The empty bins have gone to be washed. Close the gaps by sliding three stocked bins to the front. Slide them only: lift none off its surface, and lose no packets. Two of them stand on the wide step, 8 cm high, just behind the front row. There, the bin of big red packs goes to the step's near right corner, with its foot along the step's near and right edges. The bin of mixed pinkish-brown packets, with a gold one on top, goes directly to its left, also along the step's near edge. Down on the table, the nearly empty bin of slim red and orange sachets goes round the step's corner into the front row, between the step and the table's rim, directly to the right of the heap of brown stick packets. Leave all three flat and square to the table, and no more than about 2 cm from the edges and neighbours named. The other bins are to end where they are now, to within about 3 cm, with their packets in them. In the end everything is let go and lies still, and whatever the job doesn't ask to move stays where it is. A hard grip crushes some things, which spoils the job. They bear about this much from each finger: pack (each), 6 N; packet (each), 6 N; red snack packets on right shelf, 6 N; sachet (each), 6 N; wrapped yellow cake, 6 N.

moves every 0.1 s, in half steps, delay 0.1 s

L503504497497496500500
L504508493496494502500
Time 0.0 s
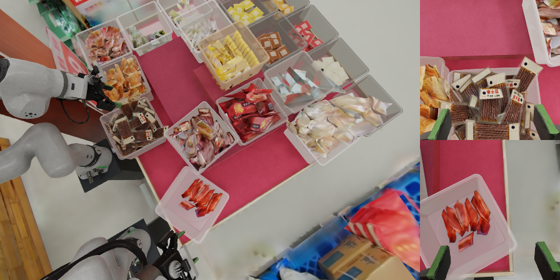C578 R480674194544587523550498414091e341634133 L398681337540589521552497414091e278632248

L509516484490484502500
L516524474486476501500
L524534462479468502500
L526540456476462502500
L528544455472458504494
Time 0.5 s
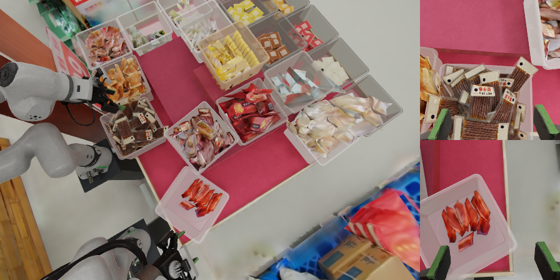C578 R480674194544587523550498414091e341634133 L400684333537591519561492421091e280630248

L528546455472454504494
L528546455471454506493
L529546453471454506500
L529546453469454504500
L528546452469454504500
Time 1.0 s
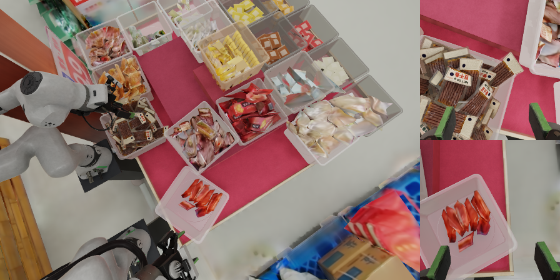C578 R480674194544587523550498414091e341634133 L405693325531594513579482442082e286625248

L528544452469452504500
L529544453471452506500
L529544453472454504495
L532544453472454504495
L533542455470454503494
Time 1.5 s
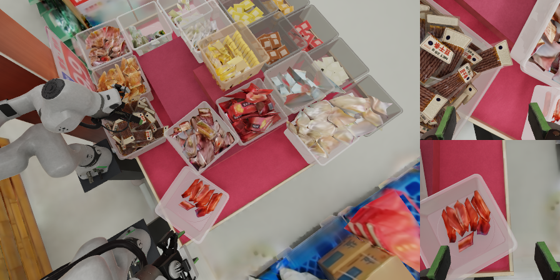C578 R480674194544587523550498414091e341634133 L409702316526597503593476471079e293621250

L535542456470454503500
L536542457473452503500
L539542460475452501500
L541544459475452501500
L539544460475454501500
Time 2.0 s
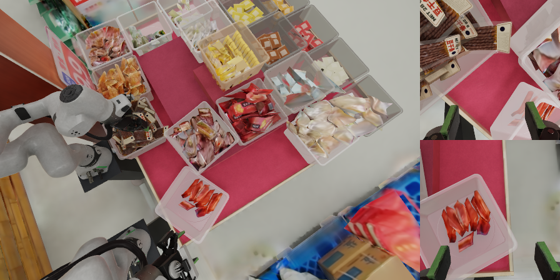C578 R480674194544587523550498414091e341634133 L414710306524597492597476502076e299617252

L539546460475454501494
L541546459475454501494
L541546456475454501493
L539546454475454501500e546480518
L531534466482466499500e534488510
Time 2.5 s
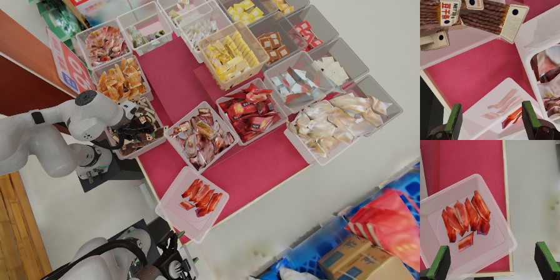C578 R480674194544587523550498414091e341634133 L420718299525595482593482533068e306613256

L528530469483468501500
L526526475486470501500
L526524478486470501500
L521520484490478499500
L519518485493480499500
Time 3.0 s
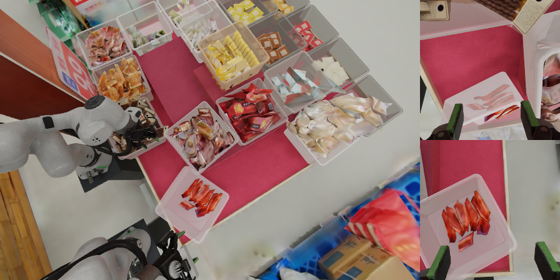C578 R480674194544587523550498414091e341634133 L423724293527593476585488551067e312610258

L519514485493482499500
L518514484494484497500
L518512484494484497500
L516510485496486499500
L515510484496486499500
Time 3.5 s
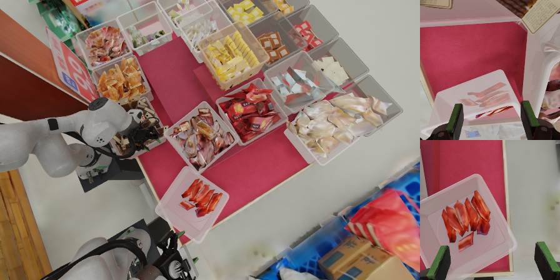C578 R480674194544587523550498414091e341634133 L425727291529592473580492559067e315609260

L516510482496486499500
L515508487497490497500
L512504490500494497500
L511502494
L511500494
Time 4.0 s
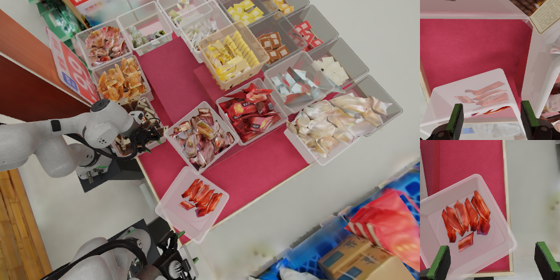C578 R480674194544587523550498414091e341634133 L426729289529591471577495563067e316609261

L511498494
L511498494
L508498494
L504500496
hold
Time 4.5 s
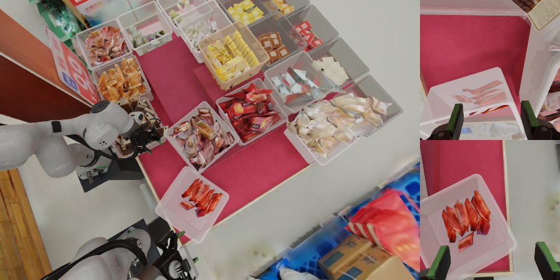C578 R480674194544587523550498414091e341634133 L427728288531591472577493564067e316609262

hold
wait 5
L500504503
L502508504
L506524505
L507536507
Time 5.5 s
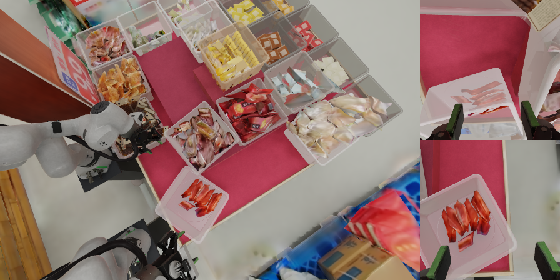C578 R480674194544587523550498414091e341634133 L427729289531591473576493565067e317609262

L513550509
L516556512
L522552517
L528542520
L534526525499508499500
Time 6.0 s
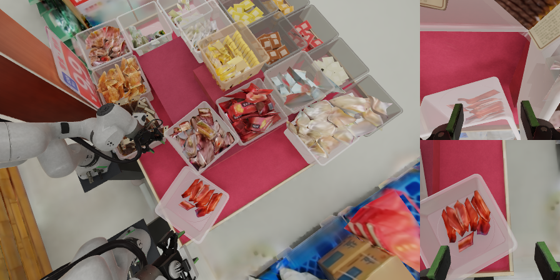C578 R480674194544587523550498414091e341634133 L428737291531591474575493566067e325607267

L537512531497510497500
L533504538497512497500
L528500547499514499500
L522500550499518499500
L516500550499520501500
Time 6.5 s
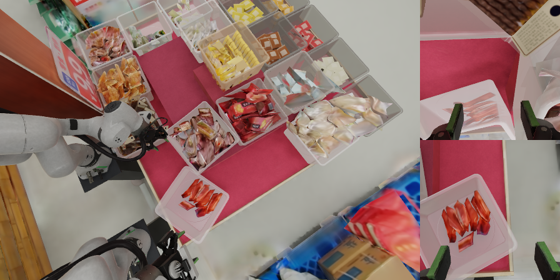C578 R480674194544587523550498414091e341634133 L432740295531591473577492563067e332606273

L512498541496516502500
L512498538496516502500
L511496535496516502500
L510496534496516502500
L508494529496512502500
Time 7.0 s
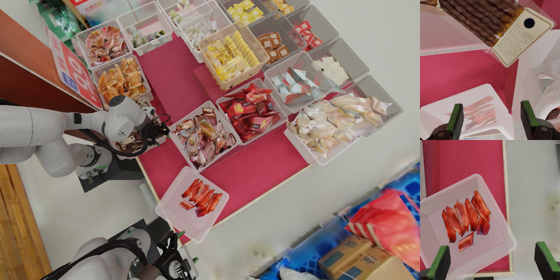C578 R480674194544587523550498414091e341634133 L434740300529591472581492558067e336606276

L508494529496512502500
L507494531496514502500
L506494529496514502500
L506496529496512502500
L504496528496512502500
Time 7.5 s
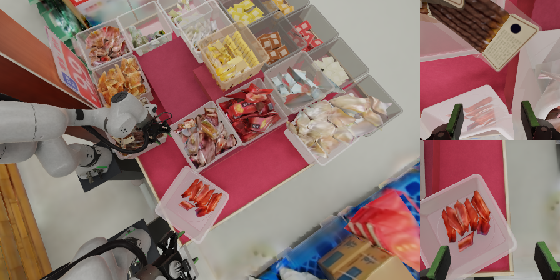C578 R480674194544587523550498414091e341634133 L435740302528591471583492555067e338606278

L502496524496510502500
L501496520496508502500
L499494518496508502500
L501494517496508502500
L501494517496508502500
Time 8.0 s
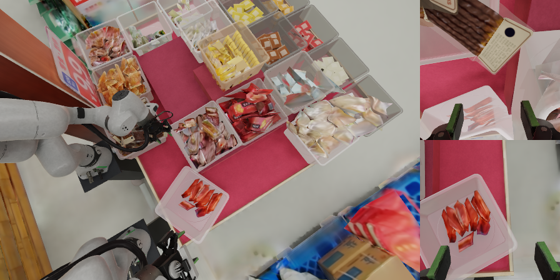C578 R480674194544587523550498414091e341634133 L435740303528591470584492553067e339606279

L501494517499506501500
L500496511
L500498503
hold
hold
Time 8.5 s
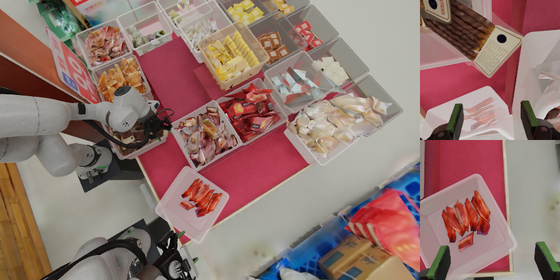C578 R480674194544587523550498414091e341634133 L436740306526591468586493551067e339606281

hold
hold
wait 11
L497492500
L496486499
L491468495503498503500
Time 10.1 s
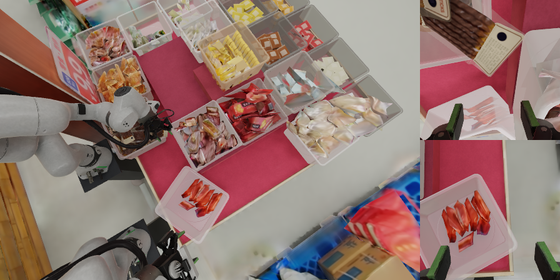C578 R480674194544587523550498414091e341634133 L436739305526591468586493551067e339606280

L488454492506498505500
L499444499510496509500
L510438507513496509500
L538450524515496511500
L558462540512496511500
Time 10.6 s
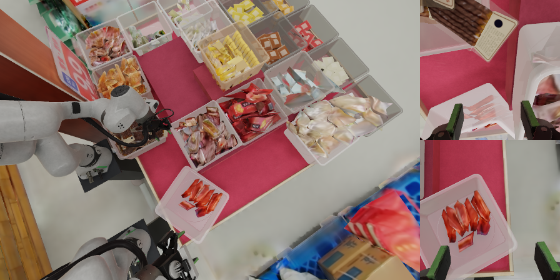C578 R480674194544587523550498414091e341634133 L436731305523594473586493550067e335606276

L564480545509496511500
L573494553505496513500
L582506559503496514500
L590510561503496514500
L579512550500496511500
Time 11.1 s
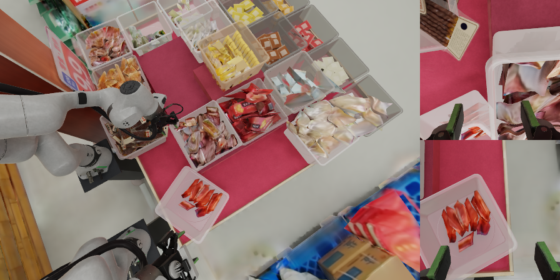C578 R480674194544587523550498414091e341634133 L446726312518597483586493550067e340607280

L581512550500498511500
L583510552502498513500
L592508557505496513500
L579508547502496510500
L580514549502496510500
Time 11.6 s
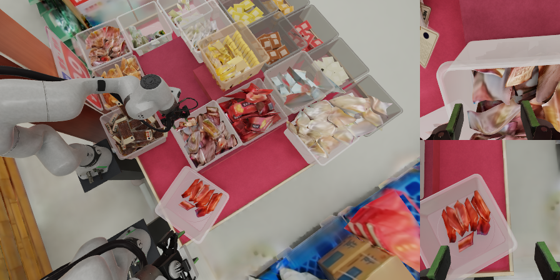C578 R480674194544587523550498414091e341634133 L459725321512599488586496550067e351610291

L581520550502496513500
L581520550503498511500
L581532550503498511500
L579546553503498511500
L563560547503496508500
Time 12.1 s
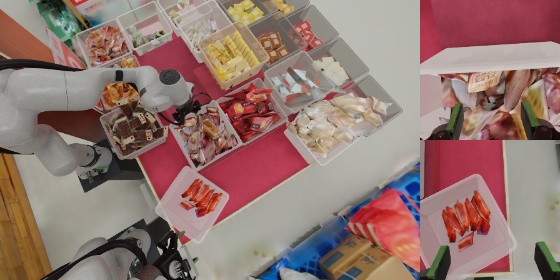C578 R480674194544587523550498414091e341634133 L471726328507599492586498550067e361615300

L549570542502496507500
L530570533500496506500
L517562529
R497506503500502503500 L509546532
R495512506500506503500 L502534537
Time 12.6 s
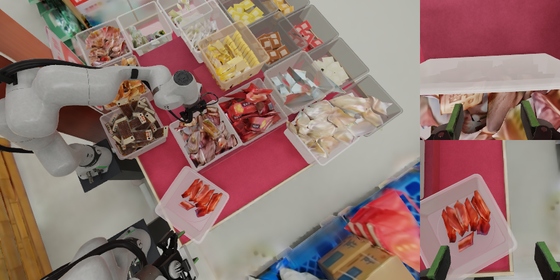C578 R480674194544587523550498414091e341634134 L476735333503600493586501551067e369621306

R486530512500512508500 L496524548
R477546519501520514500 L491518557
R469562528501528520500 L481516572
R463574531501532525500 L470516586503502497500
R463578529500536527500 L459516601
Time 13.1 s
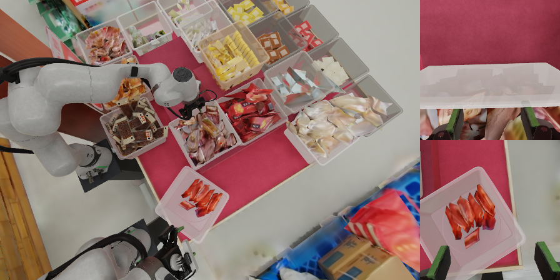C578 R477680197540589521543502410091e342633135 L474737339502600493586501552067e369622307

R464580527500536527500 L452514608503502500500
R477558517498530520500 L461514587
R477558517498530520500 L458512584
R472560518500532521500 L457512583503502500500
R475550515499526518500 L463510570
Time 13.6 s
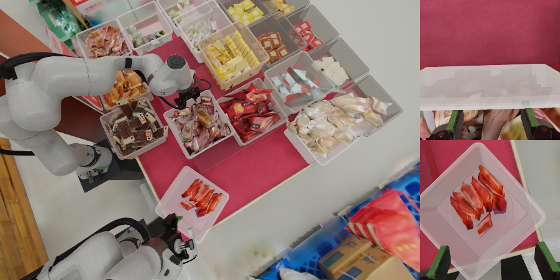C578 R471693202530594515526507404091e344629139 L467737353502600495586501551067e367622311

R474554517499528518500 L458510578
R471560520500530521500 L454510586504500501500
R477550517499526518500 L459510574
R475556518498528520500 L455510581
R473560521500530521500 L453510587
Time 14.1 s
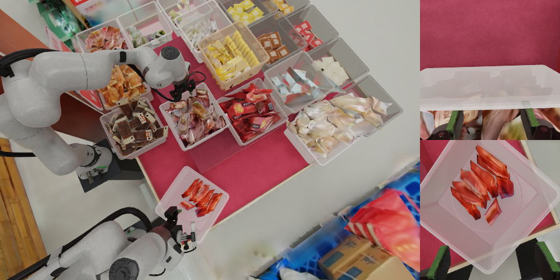C578 R466703206521597511511509401091e348625143 L461738365502600496586501551067e365622313

R478550518501526517500 L461510575
R477556519499528518500 L457510583504502501500
R476560524499530518500 L453510587
R481550521499526516500 L462512574
R481556523499528516500 L458512581
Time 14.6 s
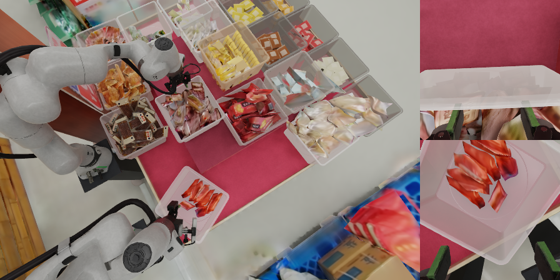C578 R461713209510599509495509401091e353620147 L454737376501600498586500551067e363622315

R479562526501530517500 L454514588503502503500
R484552523501526514500 L464516575
R480560525501528517500 L460516582503502503500
R476566529501532520500 L457518588503502506500
R470576535501536523500 L452518597505502507500
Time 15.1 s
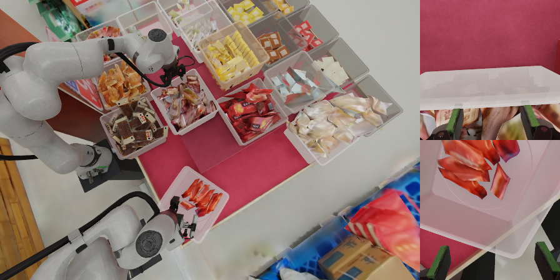C578 R456722213500600508479508403091e360615151 L447736387501600500586499551067e361622318

R468582538500536524500 L447520606505500507500
R468582538500536524500 L447522603505500507500
R469576537500534524500 L452522594505500507500
R473564532499528518500 L460522580503502506500
R479552529499524516500 L466522567503502506500
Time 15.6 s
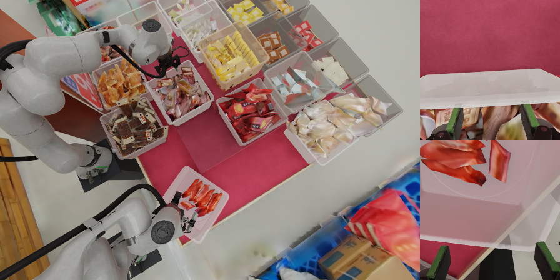C578 R450736218487599510459504409091e372609158 L439736402499600504586499552067e361624321

R483540528500520511500 L471522558e514522523
R487532526500518511500 L474522552
R490526526500516508500 L477522546
R493520523500514506500 L483522539499502504500
R495514523502510504500 L489520530
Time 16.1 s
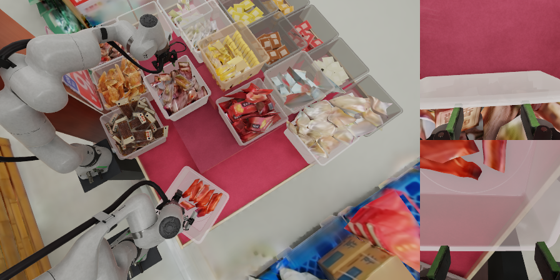C578 R447743220480597511450500413091e381607162 L435736409497600507586499552067e361626323

R495512520500510503500 L488520527
R495512520500510503500 L487522529500502503500
R495514520500512506500 L484522532
R495512520502510504500 L484522532
R498510517500508503500 L487522529
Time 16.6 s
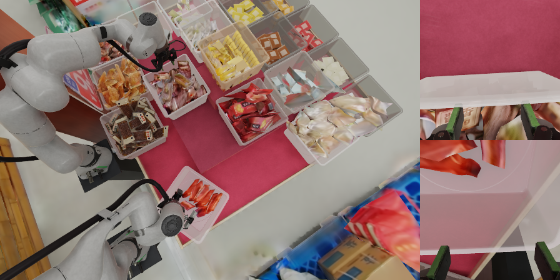C578 R446745222478597512447498415091e384606164 L434736411497600507586499552067e361626324

R499506516500506500500 L490522526
R501502514 L491524522
R501500514 L492524520
R499498513 L492524520
R499498513 L492524520
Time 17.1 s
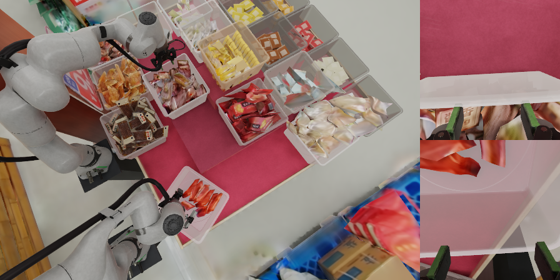C578 R445746222477597512446498416091e386606165 L433736412497600507586499551067e361626324

R499500510 L492522517
R500500506 L495516514
L498510509
L500506506
hold
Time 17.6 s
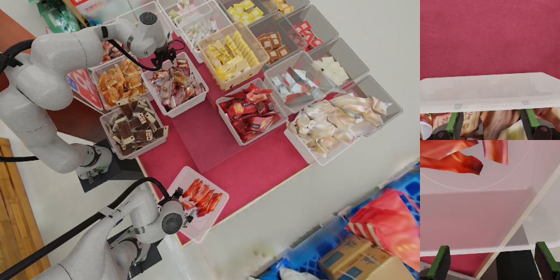C578 R445746224478597513444498417091e386606165 L432739414496600507586500551067e362628326

hold
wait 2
R500506500 L501496496
R499512501 L501494493
R496532504 L504484487497498500500
R493548507 L508474480496498499500
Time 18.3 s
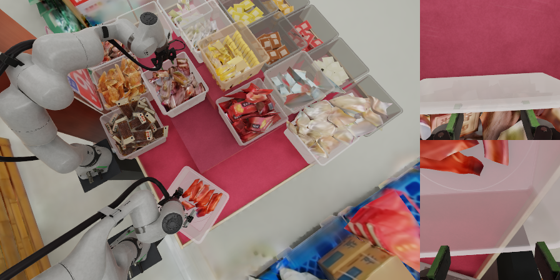C578 R446747224478597513444498417091e387606166 L432739415496600507586500551067e362628326

R489566509 L511452470493498496500
R483576509 L515432460490496493500
R479570508 L525414447485498492494
R478560509499496504500 L531404436484498491494
R483540506500494503500 L526424445487500491495
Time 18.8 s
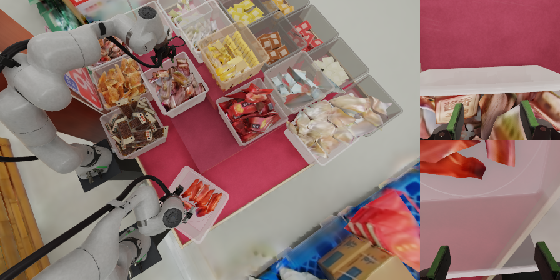C578 R443757226478597513442498418091e397606172 L434732413497600504586500552063e362627324

R485522513499498501500 L538438437485502489491
R483510522500500500500 L548452427483504489491
R485502522 L545464433483502489493
R481500526501506499500 L555470428483504489487
R479500532501512499500 L562474424481504488487
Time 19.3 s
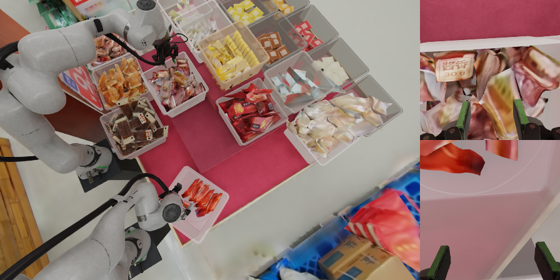C578 R441761229477597512442497418091e402607176 L441722405502600498586500550051e361625322

R475500537501512501500 L562478424481506488490
R468500544501514501500 L567480421478506488486
R464500548501516501500 L571480419478506488487
R464502548501516501500 L569482428480506487488
R461502554501518501500 L573484426480506487484
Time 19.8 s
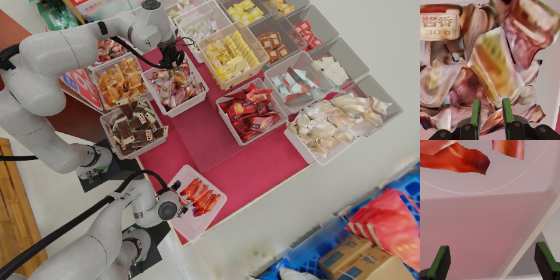C578 R439761234480597516436499424091e401607177 L452720393507599488588499547027e362625321

R460504558501518501500 L576484423480506487487
R461504557500516503500 L570486429480506490490
R456504566500516503500 L576488429482506487490
R451502574500518503500 L580490430484506482491
R453502569502514504500 L568490440488504484491
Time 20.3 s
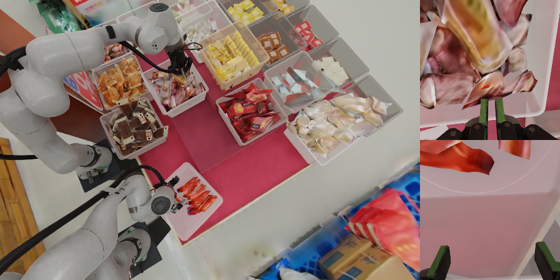C578 R436761242484597518427501431091e401607179 L464718382512597480590498544008e365627321

R447502576500514506500 L573498447498502476500
R444502585500514506500 L580506454507502469500
R440502595500514506500 L587518455517500461500
R437502602502514504500 L584528452522500458500
R435504603500510503500 L577530451525498458490
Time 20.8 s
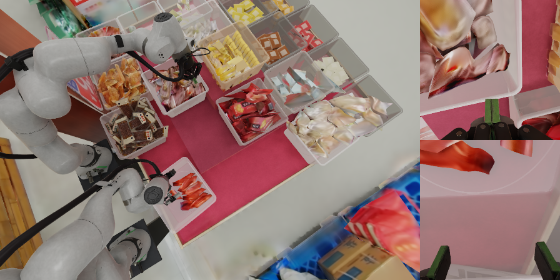C578 R429761253486597521420501441091e403608183 L479720376527595482590482541003e367627320

R437504605500508503500 L567528450526498456497
R439504602500506503500 L562524453528498455497
R441504600500506503500 L557522455529498456500e505490477
R500500500500500500500 L500500500500500500500
R500500500 L500500500500500500500
